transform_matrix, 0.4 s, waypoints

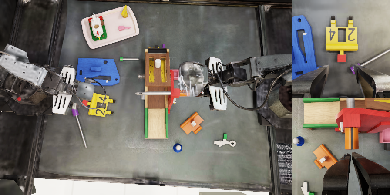R -23 -111 167, -4 49 -87, 100 6 -1, 0. L -38 281 66, -3 -21 -98, -100 9 1, 48. Camera -225 26 863, 25 2 -97, 5 -100 0
right matrix: -0.048 0.998 -0.036 -0.023 0.868 0.059 0.493 -0.111 0.494 -0.007 -0.869 0.167; gripper: 0.000
left matrix: -0.082 -0.996 -0.032 -0.038 -0.973 0.087 -0.212 0.281 0.214 0.014 -0.977 0.066; gripper: 0.048

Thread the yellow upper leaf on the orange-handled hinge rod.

right matrix: -0.048 0.998 -0.038 -0.023 0.868 0.061 0.492 -0.111 0.494 -0.009 -0.870 0.167
left matrix: -0.103 -0.995 -0.015 -0.036 -0.978 0.104 -0.182 0.281 0.183 -0.004 -0.983 0.042; gripper: 0.049
